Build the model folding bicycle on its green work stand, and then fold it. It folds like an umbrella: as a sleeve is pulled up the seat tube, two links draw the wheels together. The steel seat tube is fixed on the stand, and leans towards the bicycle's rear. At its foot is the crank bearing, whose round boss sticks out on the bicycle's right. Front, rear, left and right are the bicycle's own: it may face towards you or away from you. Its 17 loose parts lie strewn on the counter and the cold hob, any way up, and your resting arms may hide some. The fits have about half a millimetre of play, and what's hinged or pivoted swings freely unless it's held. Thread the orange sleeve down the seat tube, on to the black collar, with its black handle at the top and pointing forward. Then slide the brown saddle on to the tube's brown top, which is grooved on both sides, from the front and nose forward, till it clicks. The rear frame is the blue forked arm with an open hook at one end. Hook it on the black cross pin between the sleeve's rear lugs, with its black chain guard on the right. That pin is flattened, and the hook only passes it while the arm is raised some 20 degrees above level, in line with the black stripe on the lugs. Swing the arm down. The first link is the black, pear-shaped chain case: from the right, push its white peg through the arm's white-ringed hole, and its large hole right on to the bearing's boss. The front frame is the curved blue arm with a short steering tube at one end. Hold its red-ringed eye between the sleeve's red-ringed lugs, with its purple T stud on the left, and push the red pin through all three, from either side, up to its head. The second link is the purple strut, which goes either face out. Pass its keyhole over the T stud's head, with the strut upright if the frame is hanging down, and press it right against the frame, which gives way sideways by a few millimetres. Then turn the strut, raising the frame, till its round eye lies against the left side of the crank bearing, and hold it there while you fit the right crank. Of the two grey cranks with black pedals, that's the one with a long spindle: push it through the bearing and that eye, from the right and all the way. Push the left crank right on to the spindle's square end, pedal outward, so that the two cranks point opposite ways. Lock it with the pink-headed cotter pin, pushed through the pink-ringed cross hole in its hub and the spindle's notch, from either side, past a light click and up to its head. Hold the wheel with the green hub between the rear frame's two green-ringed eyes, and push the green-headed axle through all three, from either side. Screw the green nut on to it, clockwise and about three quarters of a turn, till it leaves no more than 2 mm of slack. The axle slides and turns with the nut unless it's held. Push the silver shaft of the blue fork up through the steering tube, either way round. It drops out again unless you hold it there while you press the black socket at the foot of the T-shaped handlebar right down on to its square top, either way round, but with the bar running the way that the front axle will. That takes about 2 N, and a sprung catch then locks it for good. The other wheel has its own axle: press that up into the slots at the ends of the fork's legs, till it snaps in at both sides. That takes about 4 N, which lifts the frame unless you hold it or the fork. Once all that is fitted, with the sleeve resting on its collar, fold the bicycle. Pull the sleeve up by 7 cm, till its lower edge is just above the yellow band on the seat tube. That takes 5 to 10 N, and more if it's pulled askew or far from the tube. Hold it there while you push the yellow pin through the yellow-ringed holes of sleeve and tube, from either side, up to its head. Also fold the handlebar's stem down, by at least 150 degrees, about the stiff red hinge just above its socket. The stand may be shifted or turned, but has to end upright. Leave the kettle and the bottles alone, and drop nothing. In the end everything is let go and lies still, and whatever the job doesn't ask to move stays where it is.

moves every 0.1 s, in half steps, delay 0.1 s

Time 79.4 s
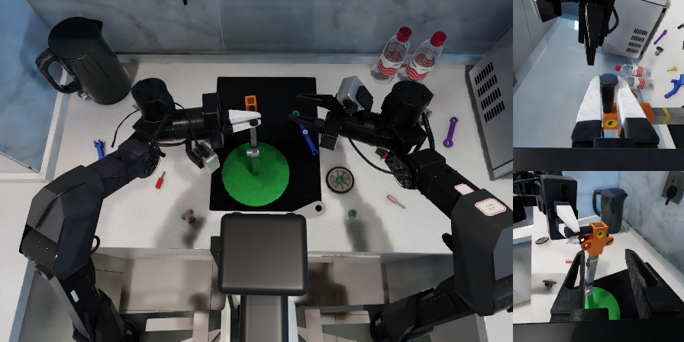C571 R520643329408510537537503593035 L504646324599500511502598480009

L503512497
L503512497
L504514495
L502516494
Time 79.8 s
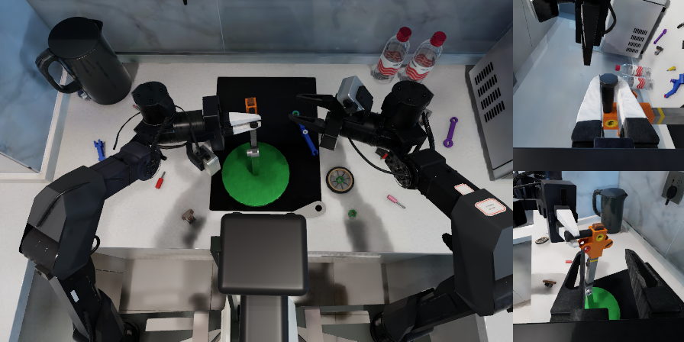C571 R520643329408510537537503593035 L504647324599500512502598481009

L502520494
L504524495
L500500500500500500492
hold
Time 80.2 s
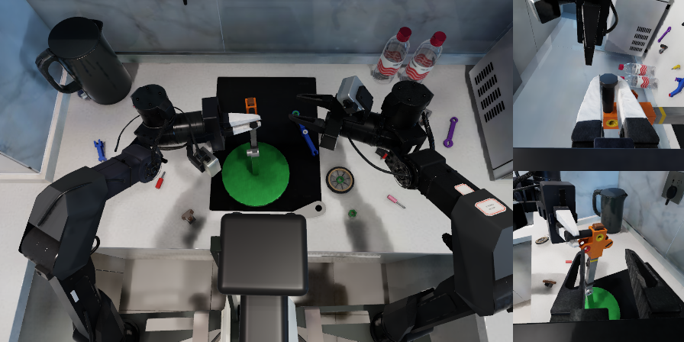C571 R520643329408510537537503593035 L504647324599498512504599483009

hold
hold
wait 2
L501510498
L501516496
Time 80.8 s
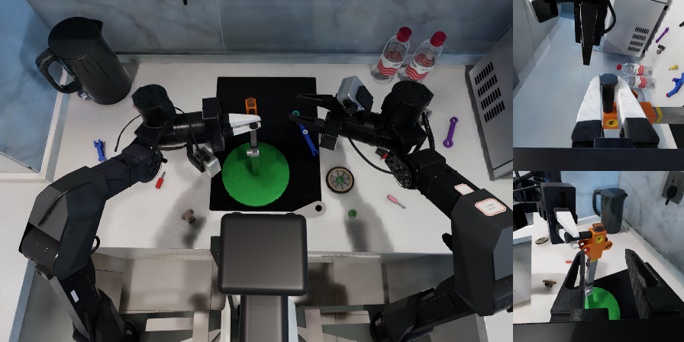C571 R520643329408510537537503593035 L504648324599499512503598482009

L502530494
L502542492
L503548490500500500492
L504560489
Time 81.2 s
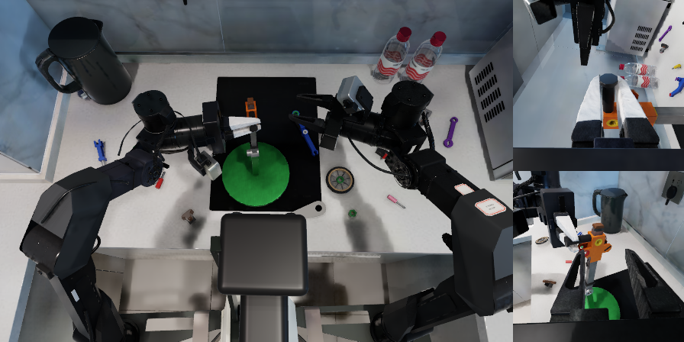C571 R520643329408510537537503593035 L504649323599496513506599486009

L505576485490502505492
L507590483485504508492
L510602482482504511492
L512614483477506512492
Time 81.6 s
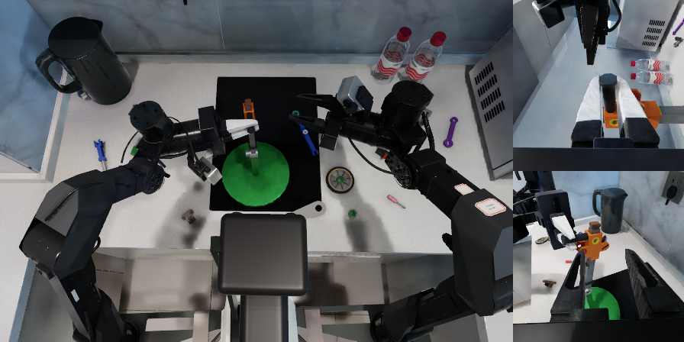C571 R520643329408510537537503593035 L502649322598489516511599496009

L514622481472508514492
L517630480469510518491
L520630483469510519491
L520630483467512519491
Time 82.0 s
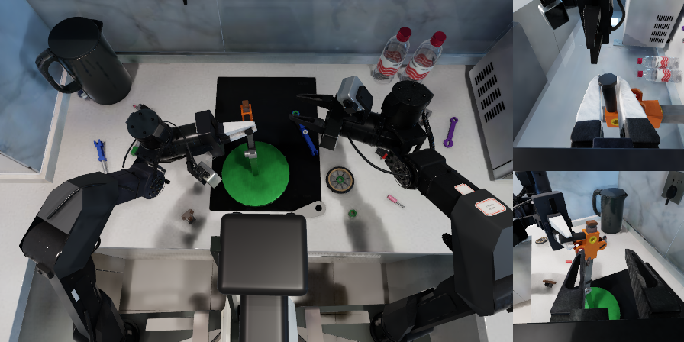C571 R520643329408510537537503593035 L502652321598488517512599498010

L516596490475508513491
L505542491487504507491
L501514496
L501504498
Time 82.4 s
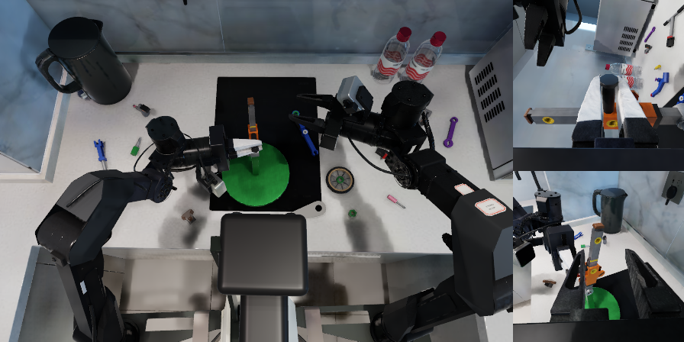C571 R520643329408510537537503593035 L504667320599498513505599484008

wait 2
R488512492489498501492 L501502498500500500514
R476526482479494502492 L503502499500500500510
R454548458460488502495 L500500500500500500507
R439562441445484501500 L498498499
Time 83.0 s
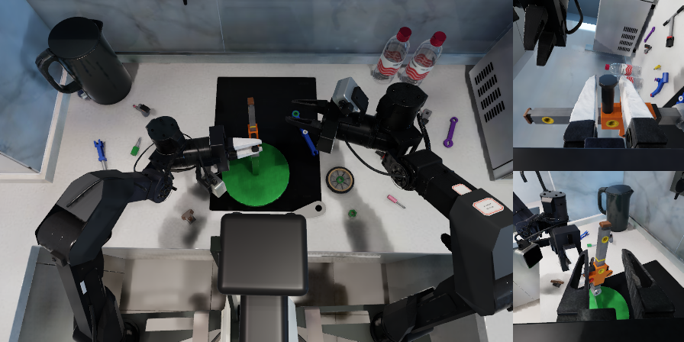C571 R517645326406513533535512593028 L504667320599498513504599484017

R428574414433480500500 L492496499
R423580398426480495500 L484498497
R428580383424478489500 L466498502496496501500
R435578374427478485500 L450496505491492501500
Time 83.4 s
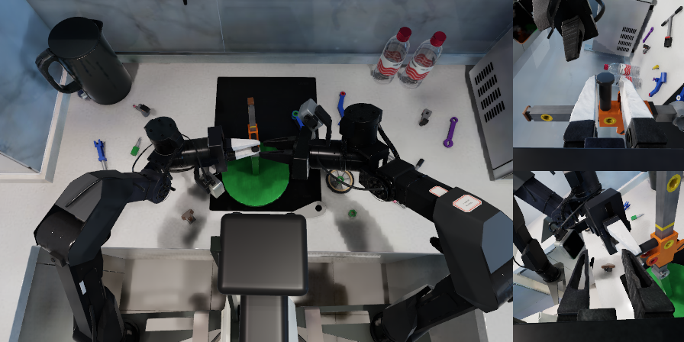C571 R504659310404525513525555580028 L503668319599498513504598482017

R449572370431480480500 L429490518474480502500
R457572363432480476500 L418488528459470504500
R461570385434490471500 L401486534444456503500
R461574406437498466500 L392484535432448502500
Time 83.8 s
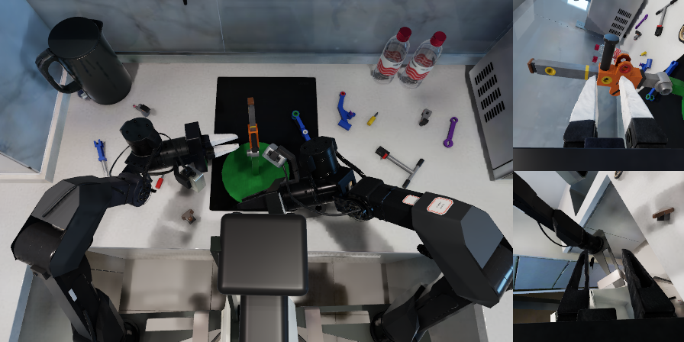C571 R494673286408537487528584546028 L489668324596505527506591460017

R449578457441516462500 L383486524432442497500
R437584493442532459500 L379486516435436494500
R423590530449548461500 L377494499437434488500
R418594546453556464500 L376496486440432485500
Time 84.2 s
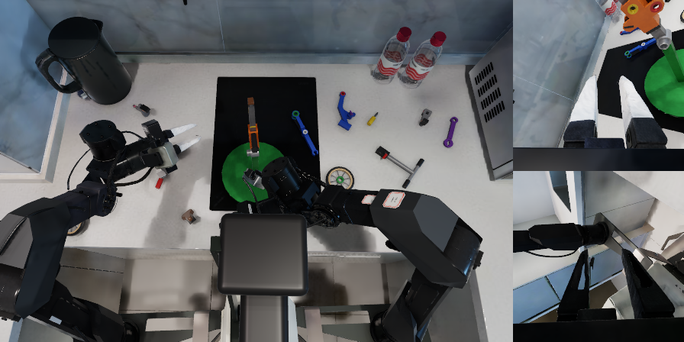C571 R484689280417554482555584499028 L467668329578526557534560427017

R424596547457558470500 L373502470444428484500
R430594543462558473500 L373502458447424483500
R444578531471548480500 L378504442454424481500
R455564522480538485500 L383504433460422481500
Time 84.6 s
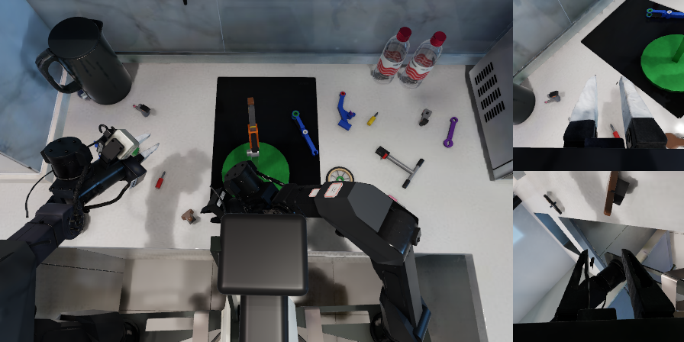C571 R471707289426568497560563451028 L442671324547547574576522438017

R472540514488524492500 L405504434469434484500
R481522507493514496500 L426502441479446487500
R491506503498506499500 L454500460488466492500
R496500501 L472500474495482496500
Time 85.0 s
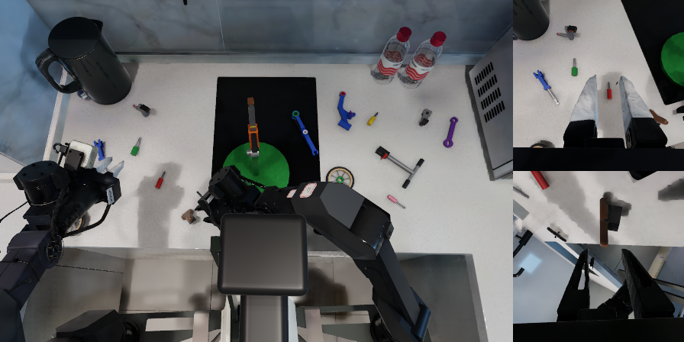C571 R466715291431572502554554436028 L425673313520560577596502474017

L488500490499490497500
L493500496
L499500497
hold
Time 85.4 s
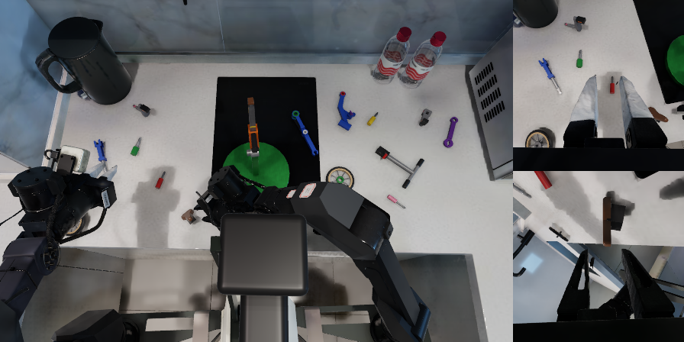C571 R465715291430571503554555436028 L422673311516561577598501480017

hold
R490510499
R480522496501500498500
R468538494500500494500
R459544496
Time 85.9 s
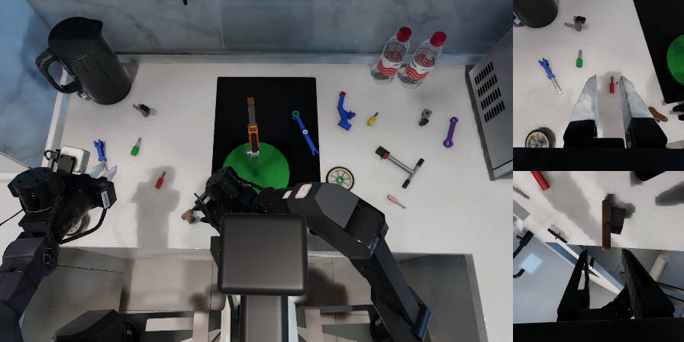C571 R463717291431572503554555436028 L422673310516561577598500480017

R461538496
R469532499
R481518500
R489510501
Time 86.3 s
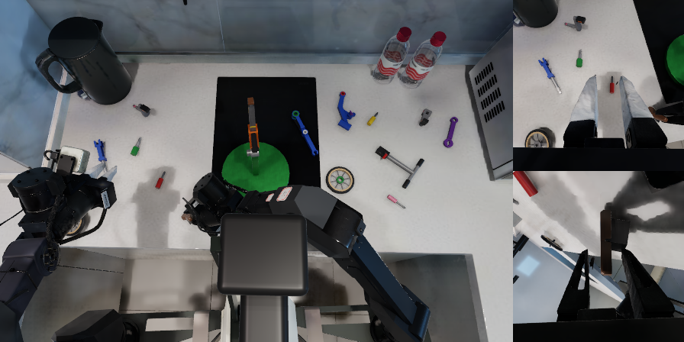C571 R457724291432573503555554437028 L422673310516561578598500480017

R494502500
hold
R498498499502502501472
R498500499500502500472
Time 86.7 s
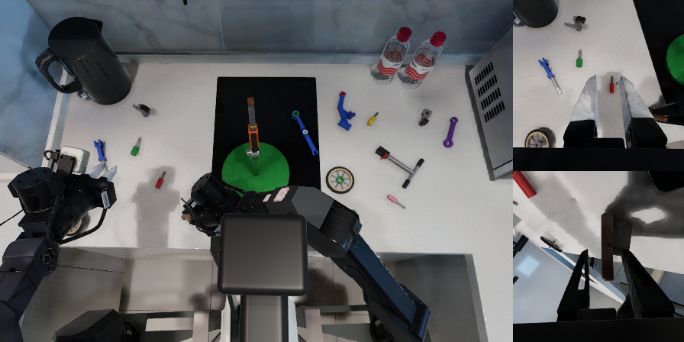C571 R456725291432573503555554437021 L422673310516561578598500480017

R498498499500500500486
R501500498500500500492
R501500498500500500492
R501500498500500500492
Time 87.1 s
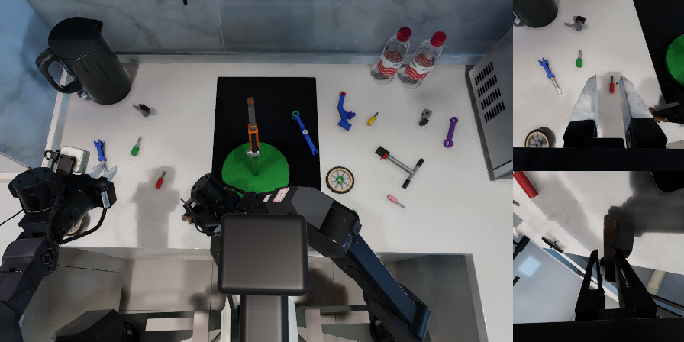C571 R456725291432573504555555436010 L422673310516561578598500480017

hold
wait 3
R500492500 L516492509503508497500
R500484500 L530484518506514495500
R510472501501500496492 L561472534511530491500
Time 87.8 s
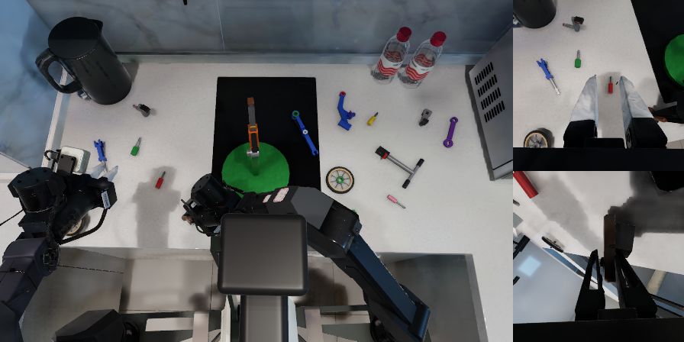C571 R456725291432573504555554436010 L424672311518560578598499478017

R520458504 L584460546516542488500
R543446518510504495492 L611452548519552485500
R562444530516508488492 L628444547522558482500
R592458533521510479492 L640440536525564481500
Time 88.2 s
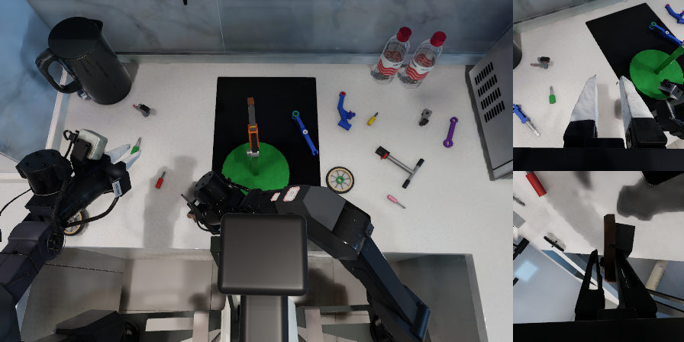C571 R462719292436576507557554438010 L441663318546547575586495450017

R607468534524510476492 L641440526524564483500
R626476532524510472492 L638442508522562482500
R633478530524510470492 L635442497525560481500
R642478522525510468492 L610456491520550483500
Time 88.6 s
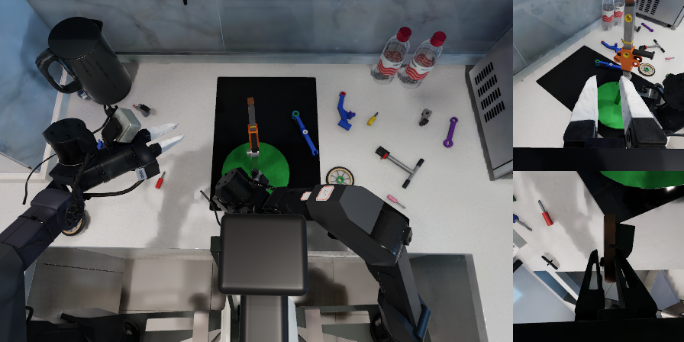C571 R483713298451584524564553444010 L468649321580527554556497417017

R648478515525510468492 L586468487517540486500
R653478507524510465492 L553484492511524493500
R654478503524510465492 L528494496505512497500
R620470504524510478492 L513498500
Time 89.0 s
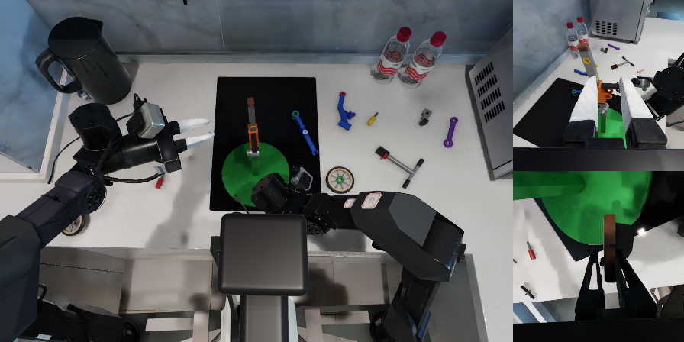C571 R511710300474587542573546449010 L482643318592515536536502407017

R589462511524510491492 L506500500
R529442528527508515492 L506502502
R487426542527508534492 L506502502
R451398556530506551492 L504502499
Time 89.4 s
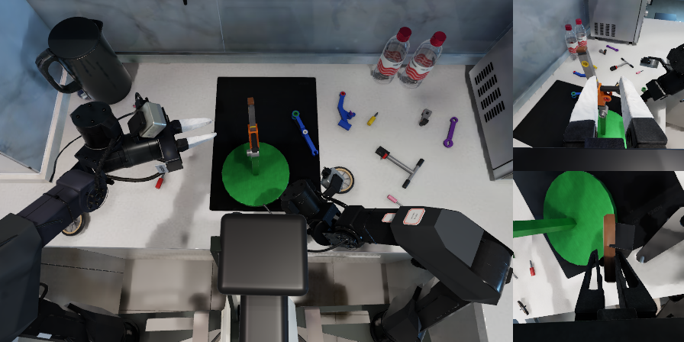C571 R524702303478579557571553454010 L482642318593515535535503406017

R435378561532502558492 L504502499
R443372555532502556492 L504502499
R453372548531502554492 L504502499
R470382537528500544492 L504502501
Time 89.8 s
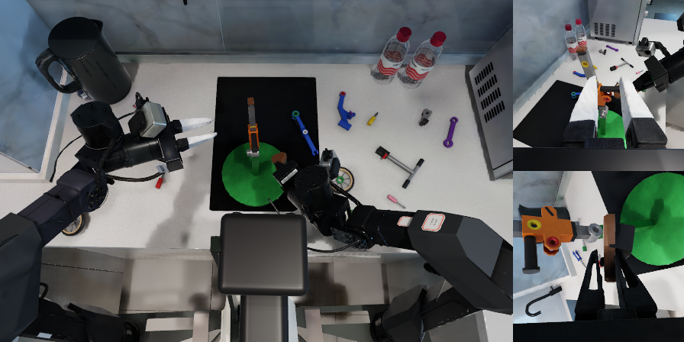C571 R512680313454553571544583467010 L482642318593515535535503406017

R478390531527500540492 L504500499
R486400523525500535492
R492408518522500530492
R498414514521500528492
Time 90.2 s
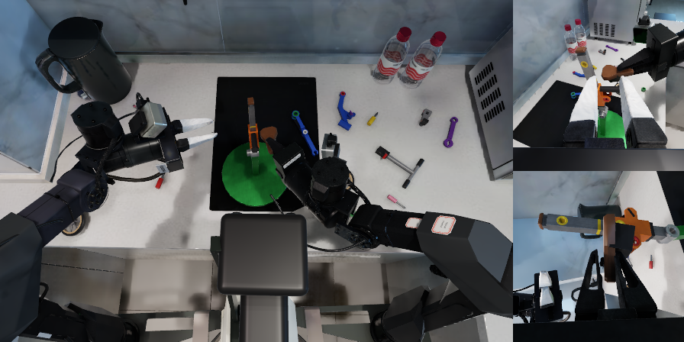C571 R507661318443527577521596482010 L483642318593515535535503406017

R501416511519500527492
R499428508518500522492
R497436510517500520492
R486454512512500514492
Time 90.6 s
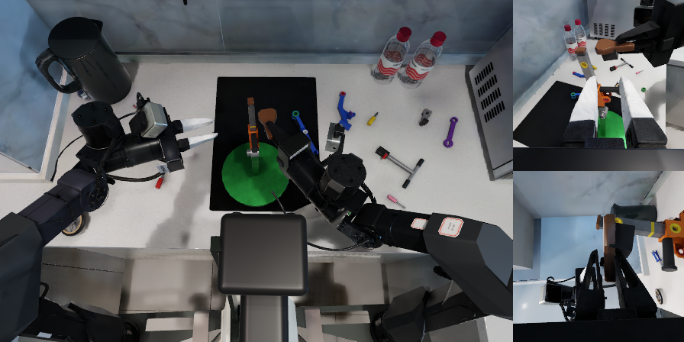C571 R507647320440508579505600494010 L483642318593515534534503406017

R474468515509500511492
R463488511505500506492
R459502510
R468502507
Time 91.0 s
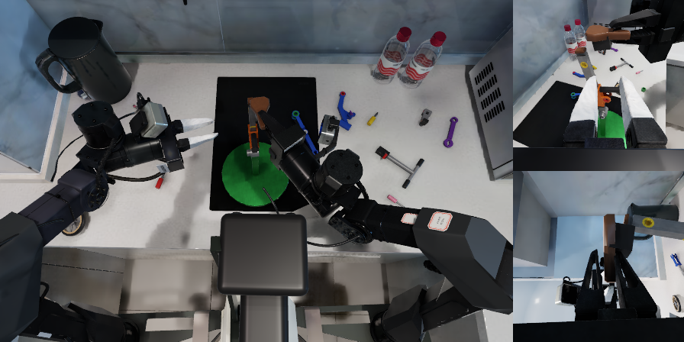C571 R502642322440500580499600499010 L483643318593515534534503406017

R479500506
R491496503
R497494503
R499494502
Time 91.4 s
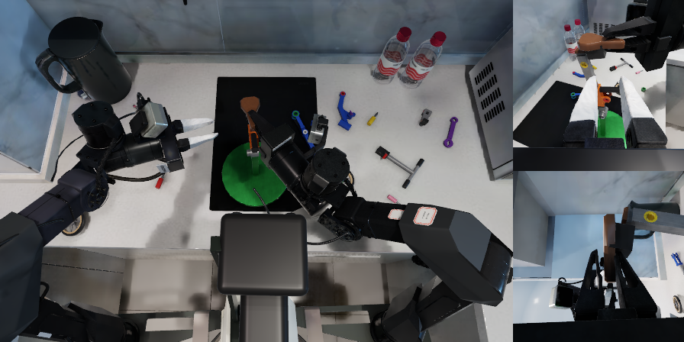C571 R499643323439500580499600499010 L483643318593515534534503406017

R499494502
R499494502
R499496502
R500496500
R500496500
R499496502
R501494503
R501496503
R501496503
R501496503
R501496503
R501496503
R501496503
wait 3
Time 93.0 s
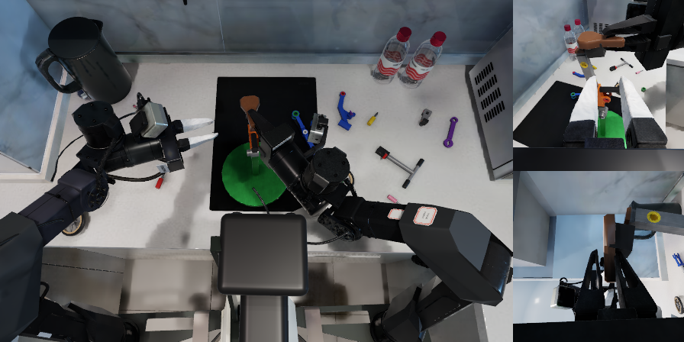C571 R499642323440500580499600499010 L483643318593515534534503406017

hold
R503500505502502501492
R503500509503504499492
R502504507
R503504505
R503502503
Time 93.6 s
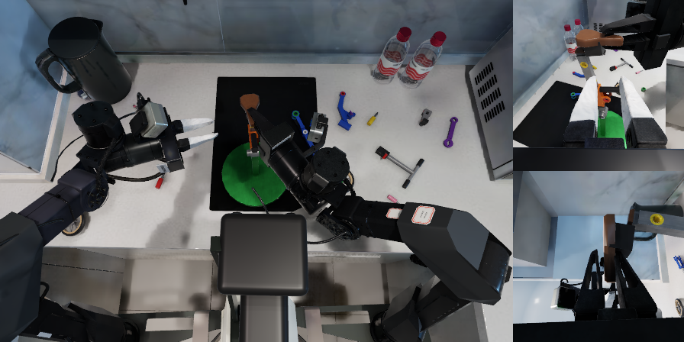C571 R498641324440499580499600501010 L483643318593515534534503406017

R503502503
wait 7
R499502497
R499502496
R500502494
R499502496
hold
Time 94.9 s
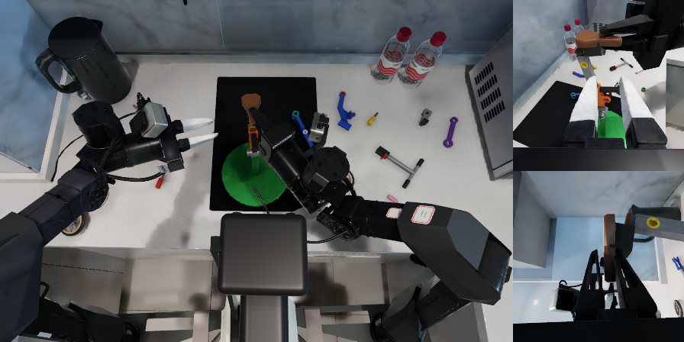C571 R499642324441499581499600500010 L483643318593515534534503406017

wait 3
R497500501
R498502508
R498502508
R494500505
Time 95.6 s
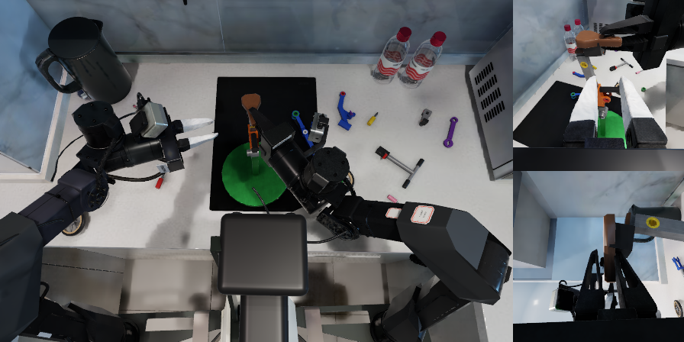C571 R499642324441499581499600500010 L483643318593515534534503406017

R501500504
R505500504
R505504504
R505508506
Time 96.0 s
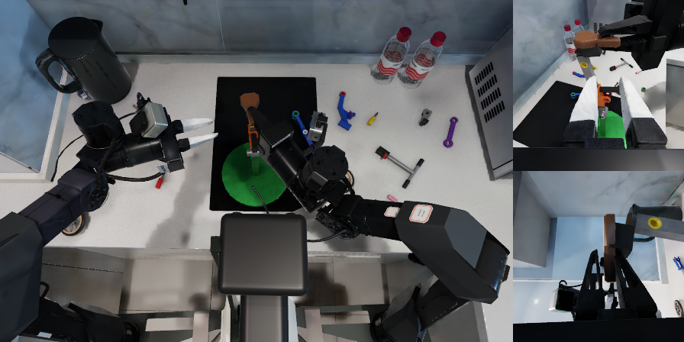C571 R498642324440499580499600501010 L483643318593515534534503406017

R502508507
R502504507
R504504508
R503504509
R508504509
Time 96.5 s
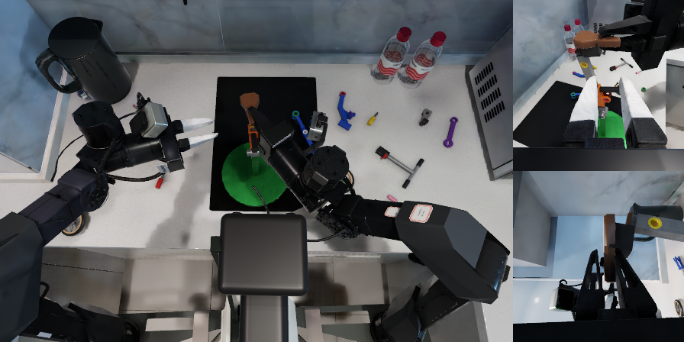C571 R498642324440498580499600501010 L483643318593515534534503406017

R510504509
R508508509
R507512511
R507510511
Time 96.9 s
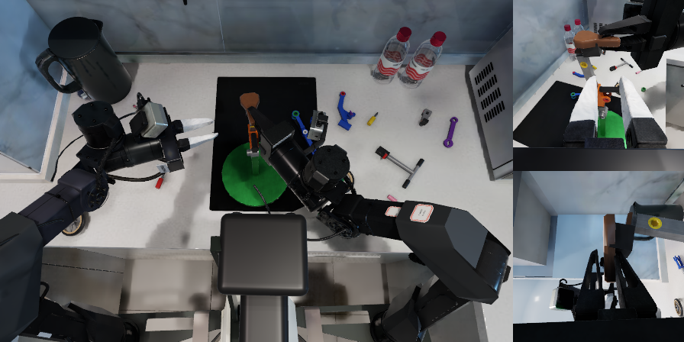C571 R499642324439498579499600501010 L483643318593515534534503406017

R507510513
R507510513
R507510511
R505512510
R505510510
R507510511
R507510511
R504502501
R501492492
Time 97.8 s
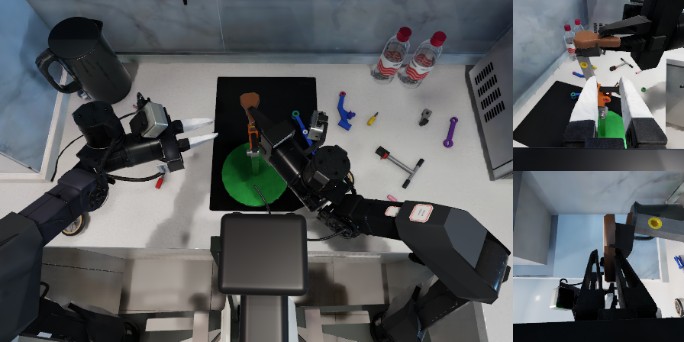C571 R499642324439498579498600502010 L483643318593515534534503406017

R502492492
R500496494
R499494496
R499496496
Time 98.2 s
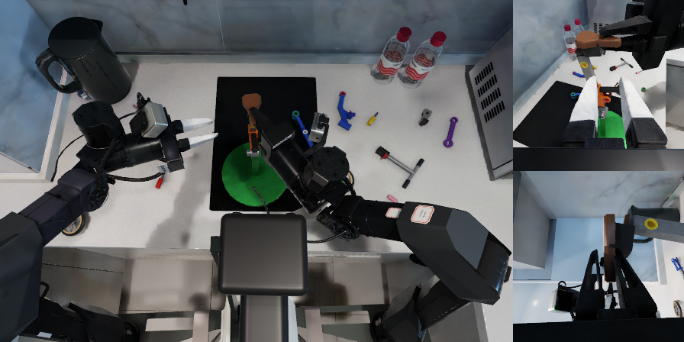C571 R499642324441500581500600500010 L483643318593515534534503406017

R499496497
R499496497
R499496497
R499496497
R499496497
R501496498
R499496497
R499496497
R501496498
R499496497
R499496497
R499496497
R499496497
R499496497
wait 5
R499502502
R497504503
R499504504
R500504506
R499504508
R496504505
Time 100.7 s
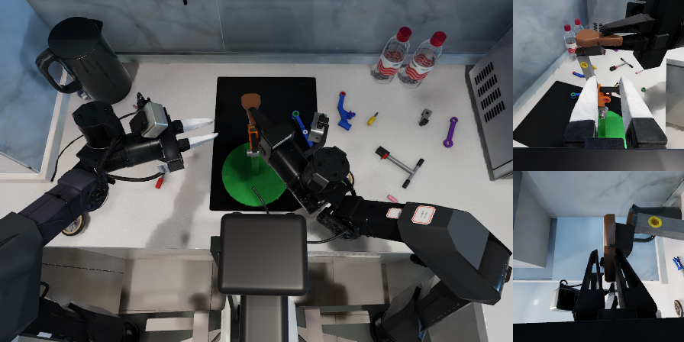C571 R499641324441499581499600501010 L483643318593515534534503406017

R500504506
R505504506
R506508506
R504514508
